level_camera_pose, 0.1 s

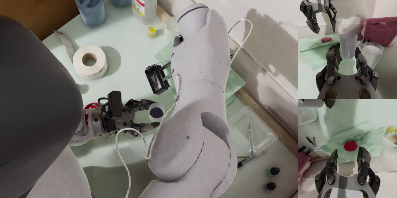R 107 940 371, -1 100 -1, -37 0 93, 63. L 23 979 266, 98 -18 10, 10 0 -99, 42. Camera 1105, 0 95 30, 100 0 0
R527735343499600499463500593063 L506745317598482510510500401042

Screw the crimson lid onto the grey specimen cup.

R528739345500600500464500593064 L506745317598482510510500401000
